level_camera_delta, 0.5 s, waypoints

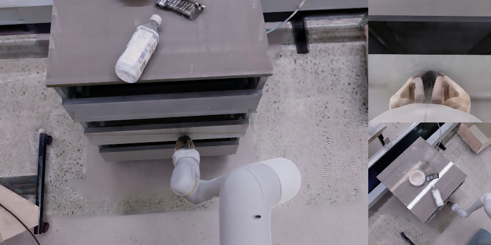R -2 1267 438, -6 60 80, -100 0 -8, 0. Camera 830, 0 93 37, 100 0 0

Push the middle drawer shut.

R501505496500500500500
